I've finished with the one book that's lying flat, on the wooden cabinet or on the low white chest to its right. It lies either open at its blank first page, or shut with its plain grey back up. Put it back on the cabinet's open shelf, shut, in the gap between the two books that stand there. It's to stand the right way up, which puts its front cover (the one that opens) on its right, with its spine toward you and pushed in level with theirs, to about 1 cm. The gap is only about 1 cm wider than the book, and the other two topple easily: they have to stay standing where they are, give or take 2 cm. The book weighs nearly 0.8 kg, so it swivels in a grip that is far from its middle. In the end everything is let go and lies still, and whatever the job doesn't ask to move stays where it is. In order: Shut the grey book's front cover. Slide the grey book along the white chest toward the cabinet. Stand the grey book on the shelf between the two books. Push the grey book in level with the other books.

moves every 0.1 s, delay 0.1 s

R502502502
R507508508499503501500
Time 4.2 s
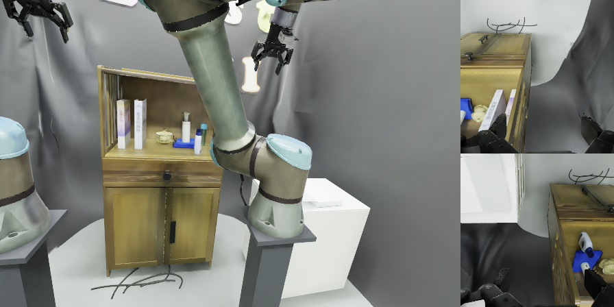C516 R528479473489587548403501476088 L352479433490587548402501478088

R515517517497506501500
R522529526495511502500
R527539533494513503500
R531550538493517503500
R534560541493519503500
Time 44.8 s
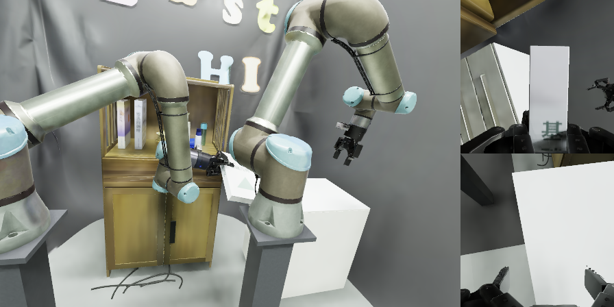C516 R629564480478597498494500600088 L505581476589527536538412472035

L486494495503501504490
L485494495503501505490
L486493495503501505490
L486494494503501504490
L486494495502500504490
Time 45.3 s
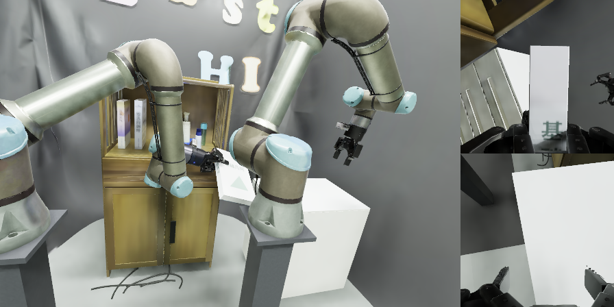C516 R629564480478597498494500600088 L499578473588531536544416467034

L486495495502500504490
L486494495502499505490
L485494495503499505490
L485494495503499505490
L486494495503500505490
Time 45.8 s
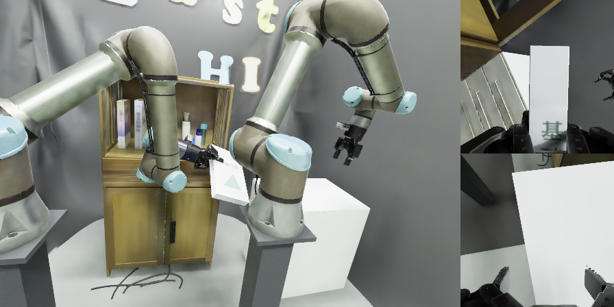C516 R629564480478597498494500600088 L493575471585536539549421465034

L486494495503500505490
L486494496502499505490
L486495496502498505490
L486495497502498505490
L485495496503498506490
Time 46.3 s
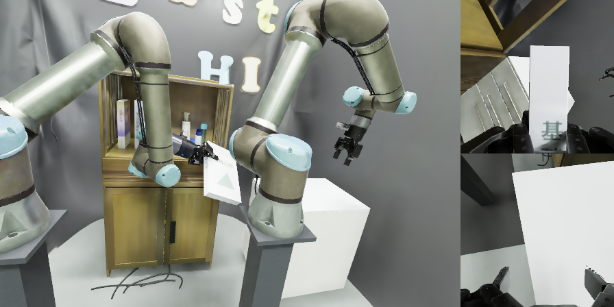C516 R629564480478597498494500600088 L486572469581541542556427462034

L485494496503498506490
L485494495503497506490
L486494495503498506490
L487495496502498505490
L486495497502497506490
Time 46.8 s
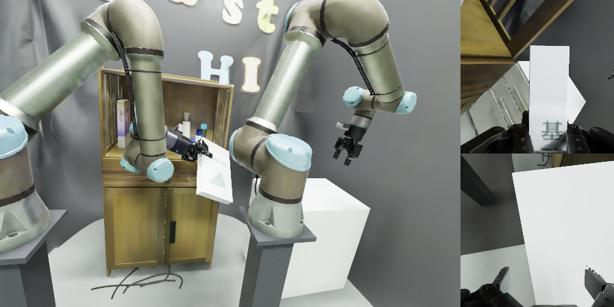C516 R629564480478597498494500600088 L479570467576546547564433462034

L485495497502496506490
L485494496503496507490
L485494497503496506490
L485494497503496506490
L487495497502496505490
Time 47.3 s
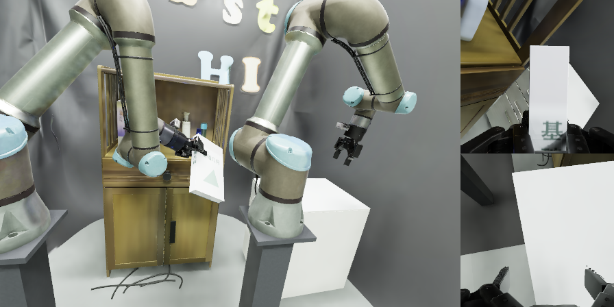C516 R629564480478597498494500600088 L473567466569550553572441463034

L487495497502495506490
L487496498502495506490
L485495498503494507490
L485495498503494507490
L487495497503494507490
